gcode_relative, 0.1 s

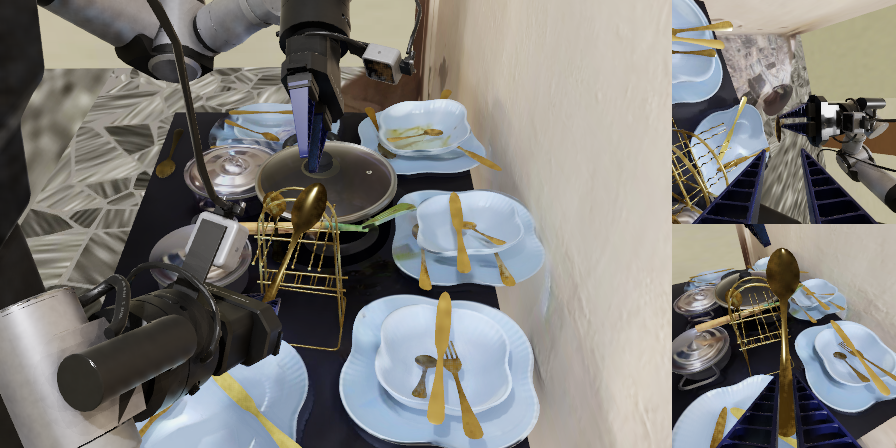R 349 -124 208, 39 82 -43, 90 -43 0, 14. L 394 12 300, 2 -88 -48, -23 -48 85, 37. Camera 416 -605 692, 1 78 -62, 100 -1 0

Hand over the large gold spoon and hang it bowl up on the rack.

T1 G91 G1 X0.0 Y0.0 Z0.0 A0.0 B0.0 C0.0 S0.0
T2 G91 G1 X0.7 Y-6.2 Z-4.4 A0.0 B-0.1 C0.1 S35.8
